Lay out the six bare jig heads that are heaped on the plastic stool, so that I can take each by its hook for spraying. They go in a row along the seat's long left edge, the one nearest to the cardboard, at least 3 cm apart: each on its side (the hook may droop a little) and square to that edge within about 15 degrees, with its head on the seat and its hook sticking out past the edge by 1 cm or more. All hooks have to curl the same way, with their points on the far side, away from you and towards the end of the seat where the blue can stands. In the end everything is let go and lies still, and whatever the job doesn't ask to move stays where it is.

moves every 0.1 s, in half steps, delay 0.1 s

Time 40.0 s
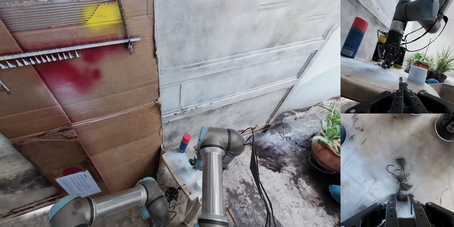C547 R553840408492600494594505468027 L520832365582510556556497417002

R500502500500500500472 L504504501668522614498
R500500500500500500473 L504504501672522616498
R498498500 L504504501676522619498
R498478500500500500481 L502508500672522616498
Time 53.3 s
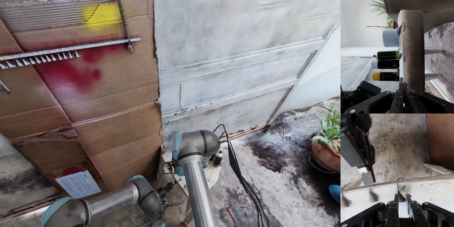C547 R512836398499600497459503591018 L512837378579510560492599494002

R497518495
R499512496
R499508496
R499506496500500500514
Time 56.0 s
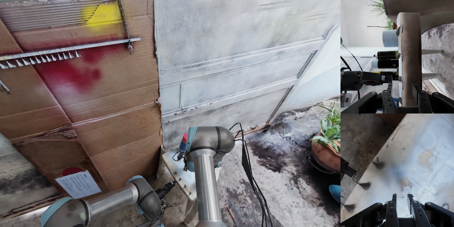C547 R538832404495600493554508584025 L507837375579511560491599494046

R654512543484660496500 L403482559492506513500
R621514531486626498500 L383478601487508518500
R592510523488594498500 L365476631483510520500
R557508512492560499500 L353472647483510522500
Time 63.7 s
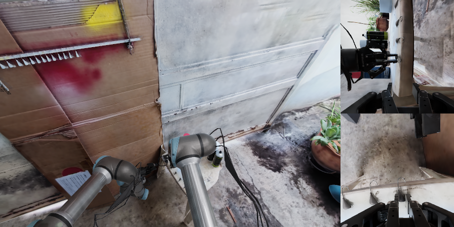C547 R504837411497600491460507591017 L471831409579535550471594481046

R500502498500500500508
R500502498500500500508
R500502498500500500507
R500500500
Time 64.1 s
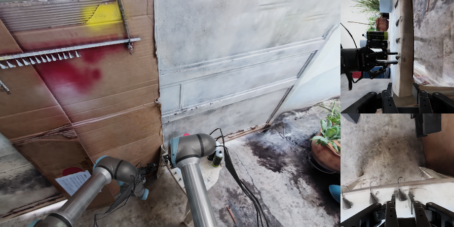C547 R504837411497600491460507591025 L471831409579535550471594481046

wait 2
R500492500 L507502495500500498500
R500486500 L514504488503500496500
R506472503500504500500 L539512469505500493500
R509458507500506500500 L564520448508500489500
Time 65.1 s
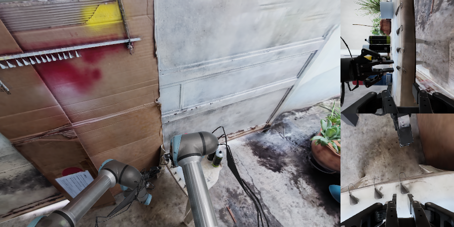C547 R512833411496599490477509597025 L482834401581527552477596485046

R699492523492620497500 L523508479
R717498524490630497500 L512506489
R723504524488634496500 L505504493
R725510523486634496500 L503504496
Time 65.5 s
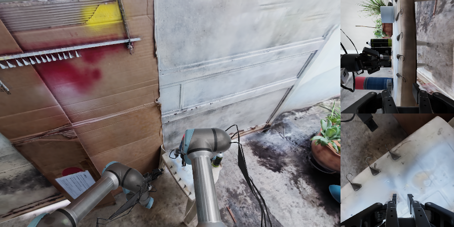C547 R534833413493599490522512597025 L484834399582526552478597486046

R695510521486616496500 L500504498
R667510517488598496500
R616510510490568497500
R574506506494544499500
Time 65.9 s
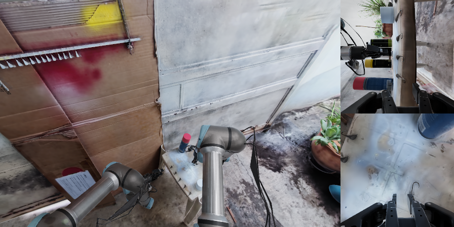C547 R556834416489599489563515576025 L484835399582526552479597486046

R542504504496524499500
R522502503498512500500
R510500501500506500500
R506500503
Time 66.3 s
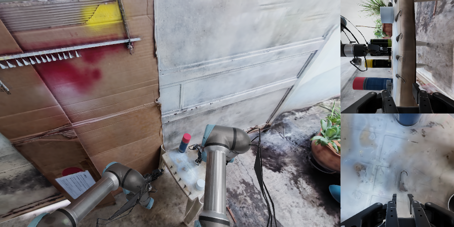C547 R561835416489599488571516569025 L484835399582526552478597486046

hold
hold
hold
hold
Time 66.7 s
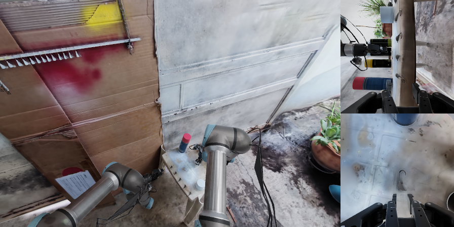C547 R562835416488599489571516568025 L484835399582526552478597486046

hold
R495500503500500500508 L502498500502502498500
R491500505500500500508 L500498502505502495500
R484506512500500500508 L501500506510504487500
R478514515500498500508 L503506506513506480500
R478526511 L518510515511506481500
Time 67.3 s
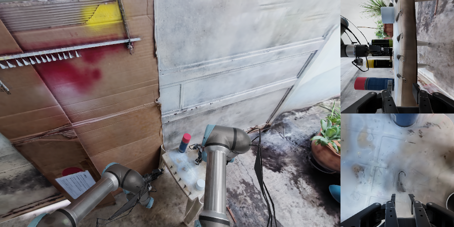C547 R561835417488599489571516568034 L484834399583522551481598489046

R481536507 L531512522508504485500
R486538502 L548514531505502491500
R490538499 L564514537503502494500
R492528499 L562514535
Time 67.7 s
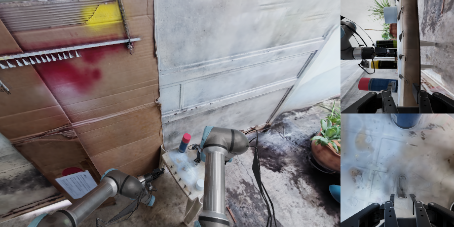C547 R559839418489599489571516569034 L489836403585514550487599493046

R496518499 L556512530
R496510499 L540510520
R498504500 L525508511
R498502500500500500466 L513506506
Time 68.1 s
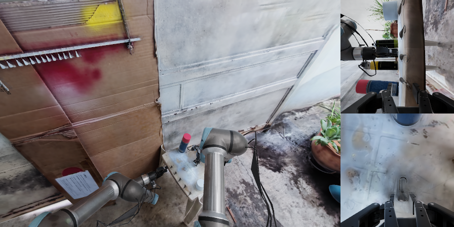C547 R558841418489599489571516569034 L494836406585514550488599493046

R498502500500500500466 L508504503
R498500500500500500466 L504502501500500500460
L502502498500500500460
R500478500500500500475 L500500498500498500460
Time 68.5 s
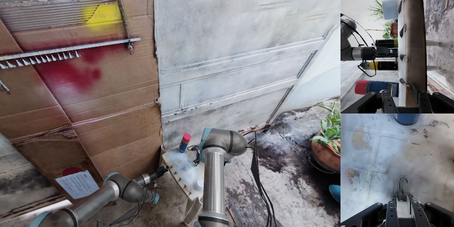C547 R558841418489599489571516569017 L495836407585514550488599493041

R500460500500500500483
R500450500500500500483 L498500498500500500464
R502446502500500500483 L498498500500500500478
R500458502 L500496500500500500493
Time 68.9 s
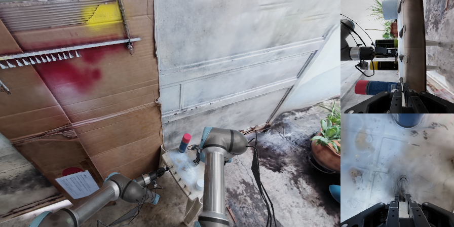C547 R558837418489599489571516569017 L495837406585514550488599493004

R500472502 L500494500500500500494
R500482502 L500494500
R502490500 L500494500
R502492500
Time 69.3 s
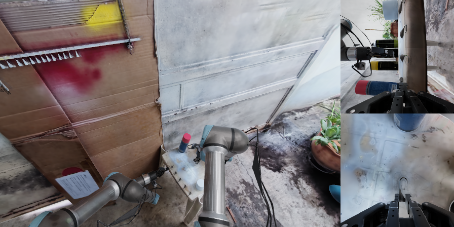C547 R558835418489599489571516569017 L495836406585514550488599493002

R502494500
R502496502
hold
hold
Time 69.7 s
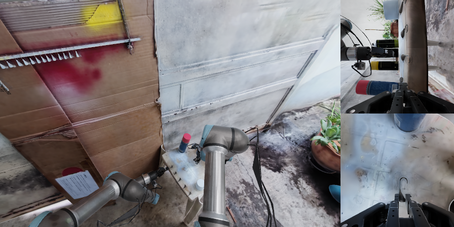C547 R558834418489599489571516569017 L495836406585514550488599493002

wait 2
R492500503500494500490 L500502500500498500498
R479498503502488502490 L498502498500496500498
R435496505506462503490 L497502495502490502498
R390494509511436506490 L495504491502486502498
R343490515517408508490 L497504494502486502498
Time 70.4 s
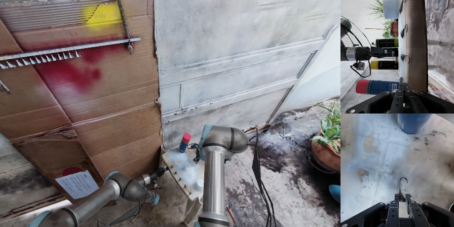C547 R554834418489599489564516575017 L495836406584514553488599493002

R310488518521386511490 L497504495502488502498
R289490522521372511490 L499506496502492500498
R277494520523366509490 L498504498
R272500517523362509490 L500504498
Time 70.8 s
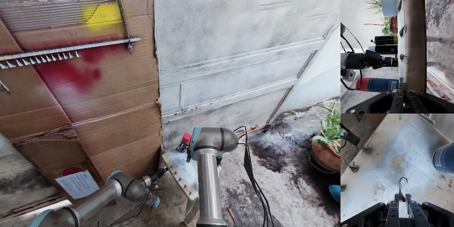C547 R528832422489599493515509599017 L495836406581514557488599494002

R270506515521362507490 L498504498
R294510512519378507490 L498504498
R319514510516392504490 L498504498
R372522505512424502490 L498504498
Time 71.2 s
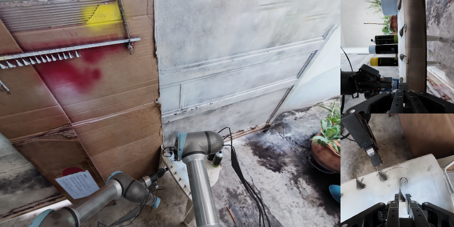C547 R503832425489599496463500593017 L495836406581514557488599494002

R415530501508450501490
R452532497504472501490
R476534495502486500490
R489528494500492500490
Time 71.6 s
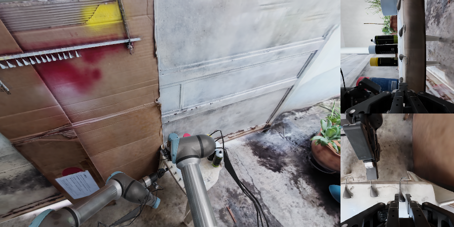C547 R496834425490599497449498586017 L495837405581514557488599494002

R495522493
R497514494
R497510494
R497508494498500500514
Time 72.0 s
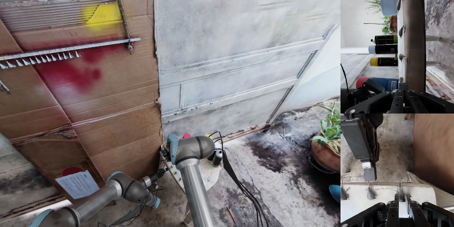C547 R495836425490599497448497585017 L495837405581514557488599494002

R499506494498500500509
R499504496500500500509
R500502498500500500509
R500500498500500500508
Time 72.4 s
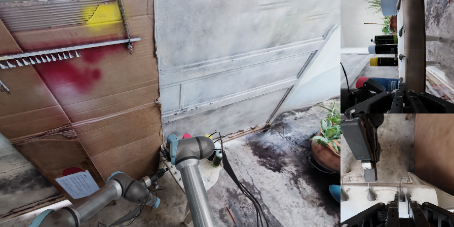C547 R495837425490599496448498585029 L495837405581514557488599494002

hold
hold
hold
hold
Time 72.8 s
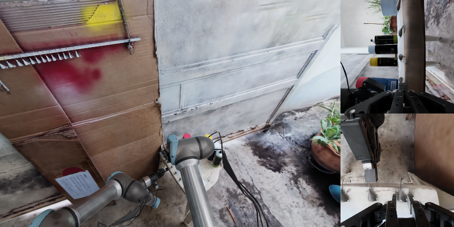C547 R495837424490599496448498585026 L495837405581514557488599494002

R500496502
R499496504
R499496504
R499496504
R499498504
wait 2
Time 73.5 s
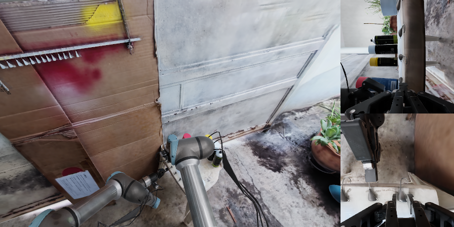C547 R495837424490599496448498585026 L495837405581514557488599494002

hold
hold
hold
hold
R500496498 L500500500500500500514
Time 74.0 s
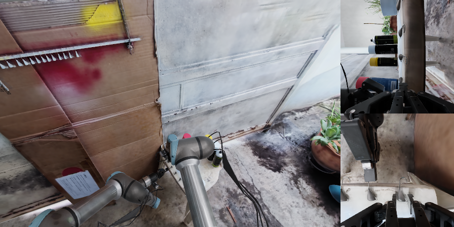C547 R495837425490599496448498585026 L495837405581514557488599494002

R502488498 L500500500500500500506
R506472497 L500504500500500500506
R513458496 L500506500500500500506
R543446480501500496500 L500510500
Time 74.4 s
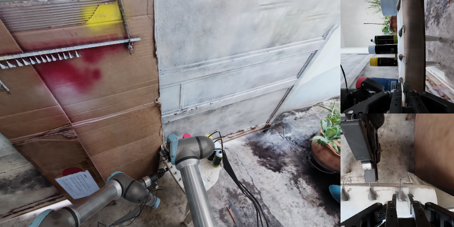C547 R495835424490599496448498585026 L495837406581513557488599494012

R574442464503500494500 L500514498
R617436443503500490500 L498512498
R649432426506500489500 L498510498
R673432413506498489534 L498508498498500500538
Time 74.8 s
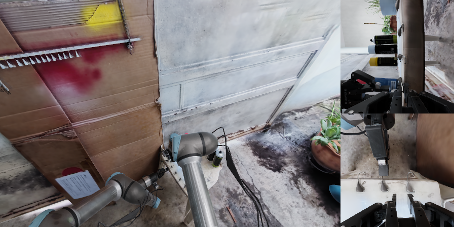C547 R508827418493600497448499585026 L495838406581513557488599494008

R687434404506498487534 L497506495498500500538
R674442409506498489534 L480502485498500500538
R659450417504498488534 L465498475500500502538
R616464437503498492525 L445492472497500504528
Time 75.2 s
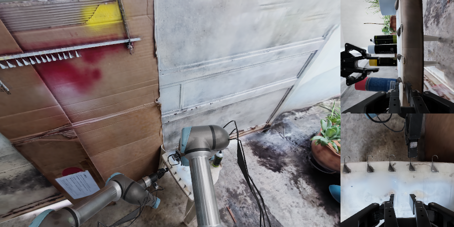C547 R529820408498600499447500585054 L493839404581514557488599493039

R578474458503500494511 L435484477497502506514
R546484476 L411470500488504515500
R524490487 L390460523481508524500
R513494494 L388456539478508527500
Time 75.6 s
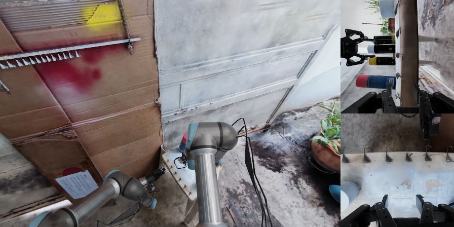C547 R536818404500600500447500585060 L483836404581521555482598489046

R506496497 L391454546478510529500
R504498501 L419464533483506522500
L444474523488504515500
L468484512493502507500
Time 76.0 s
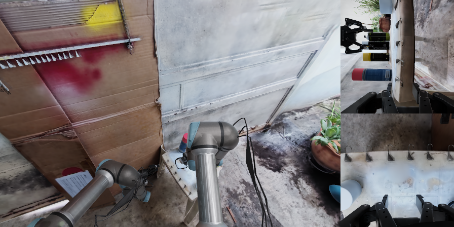C547 R537818403500600500447500585060 L472832408580533551472594482046

L483490506
L494494503
L498496502
L500496502
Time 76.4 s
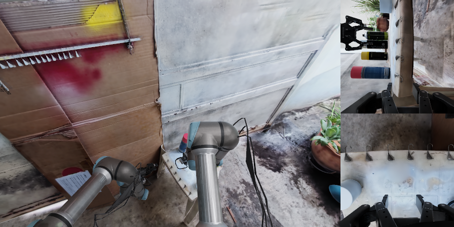C547 R537818404500600500447500585060 L471831408579534550471594481046

hold
hold
R499502496
R499502496
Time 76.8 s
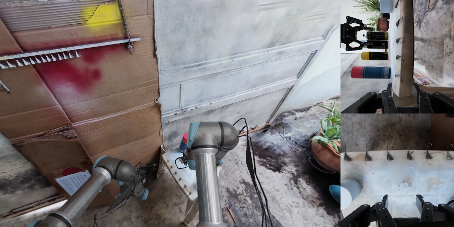C547 R536818404500600500447500585060 L471831409579534550471594481046

hold
hold
hold
hold
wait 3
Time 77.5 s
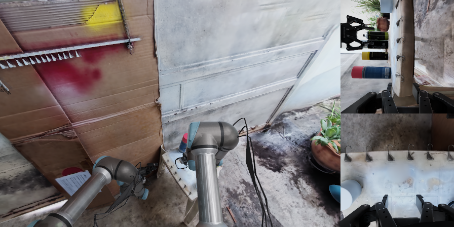C547 R536818403500600500447500585060 L471831409579534550471594482046

hold
hold
hold
hold
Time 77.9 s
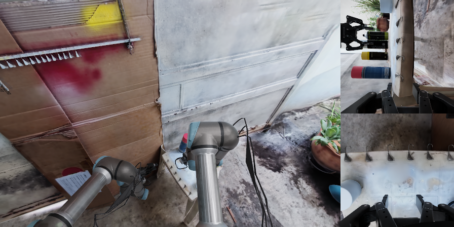C547 R536818403500600500447500585060 L471831409579534550471594481046

hold
hold
hold
hold
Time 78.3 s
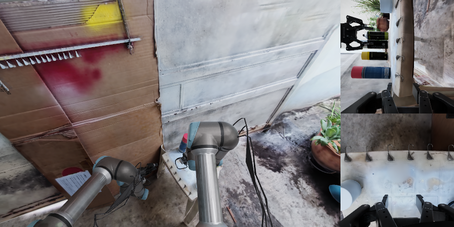C547 R536818403500600500447500585060 L471831409579534550471594481046

hold
hold
hold
hold
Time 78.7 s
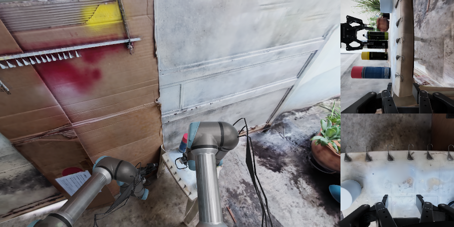C547 R536818403500600500447500585060 L471831409579534550471594481046

done
